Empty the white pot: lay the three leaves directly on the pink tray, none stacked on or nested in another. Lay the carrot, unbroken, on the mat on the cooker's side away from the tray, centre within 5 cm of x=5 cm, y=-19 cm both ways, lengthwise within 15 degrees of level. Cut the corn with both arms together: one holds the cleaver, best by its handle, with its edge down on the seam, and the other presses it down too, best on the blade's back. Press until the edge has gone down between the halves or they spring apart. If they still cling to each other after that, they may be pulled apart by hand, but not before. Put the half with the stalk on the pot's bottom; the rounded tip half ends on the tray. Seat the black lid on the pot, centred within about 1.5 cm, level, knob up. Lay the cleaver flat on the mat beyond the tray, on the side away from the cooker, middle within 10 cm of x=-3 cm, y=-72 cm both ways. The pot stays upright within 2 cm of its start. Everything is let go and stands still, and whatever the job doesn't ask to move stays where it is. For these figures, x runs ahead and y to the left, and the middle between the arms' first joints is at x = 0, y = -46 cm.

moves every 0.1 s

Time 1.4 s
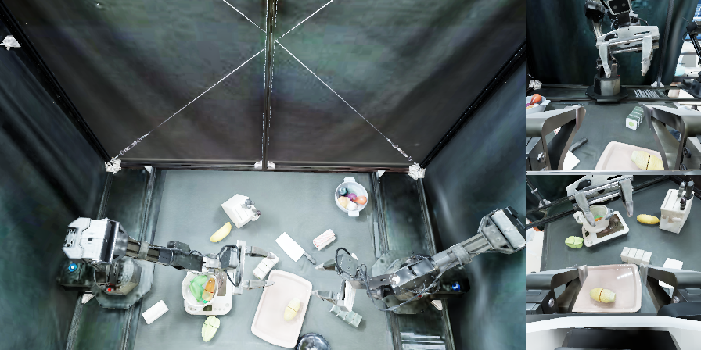C563 R540762297417553516470481406065 L514764305600504493507503600066

R500503503506496497500 L497503507496497506500
R499507505513492494500 L494506515491494511500
R499509508517491492500 L490505520488491513500
R499509509517491492500 L489502524488490513500
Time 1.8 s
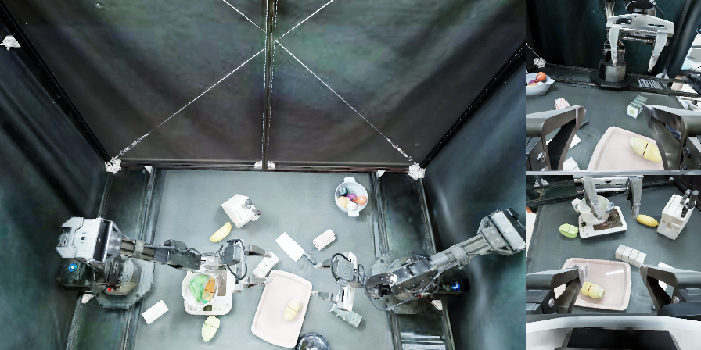C563 R541765298419557516480499402065 L512768308598518498499514599066

R499508510516491491495 L487503524488490514495
R497506510516490492495 L486503522488490514495
R496505509515490492495 L485502519487490513495
R496503507515489493500 L484502517487490512500
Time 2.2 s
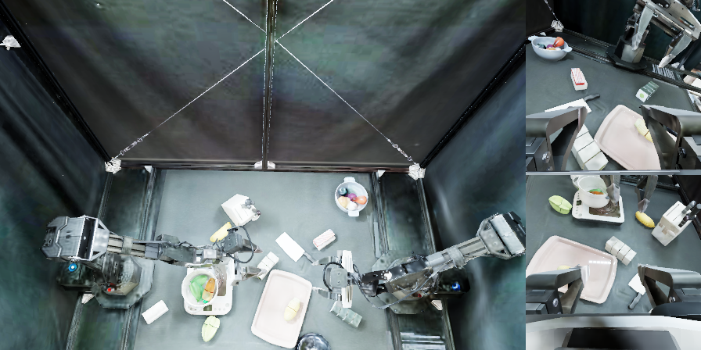C563 R541770302424562519495523403060 L506773314593537505484529594061

R496503508515489493500 L484501515487490512500
R496504508514489492500 L483500514486490512500
R496504508514489492500 L482499512486489511500
R496503509513489493500 L482499510486489511500
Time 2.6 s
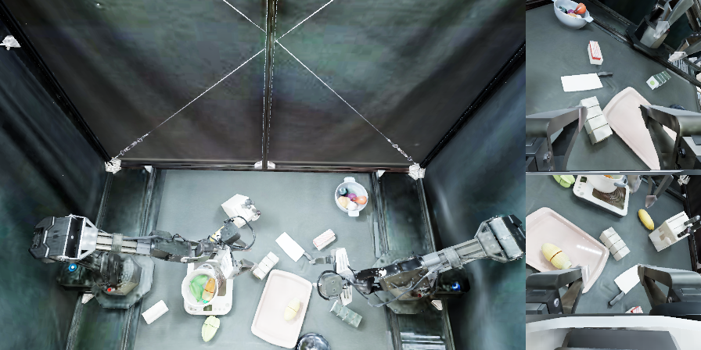C563 R541773305429567521514542411059 L498777317584554507467540585060

R497504508513488492494 L481499507486490510495
R496504508513488492494 L480499505486489511495
R496504509513489493495 L479499504488490511495
R496505508513488493500 L478501502490492512500
